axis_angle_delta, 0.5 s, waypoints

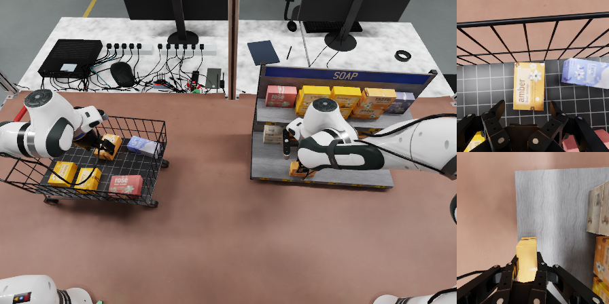R 510 -267 101, -1 -1 -100, 100 -6 -1, 34. L 522 504 173, 17 -2 -99, -17 -99 -1, 89. Camera -6 10 1011, 54 1 -84, 2 -100 0

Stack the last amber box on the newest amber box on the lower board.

right position: 0.6 0.0 1.3; rotation: -0.58 -0.46 -0.67 0.9; gripper: 6.8
left position: 0.7 -0.2 -3.1; rotation: -0.73 0.67 0.14 0.3; gripper: 8.9
